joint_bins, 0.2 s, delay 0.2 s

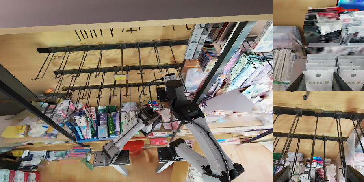R joints 23 50 63 -46 17 7, 270 -130 808, 86 4 -51, 8 -100 5, 69. L joints -49 176 74 59 -42 -33, 370 -64 246, 86 3 -51, 4 -100 1, 33. Camera -159 31 1420, 56 -1 -83, -6 -100 -2

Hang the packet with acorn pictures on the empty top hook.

128 119 118 137 125 107 176 115 123 114 137 111 121 74
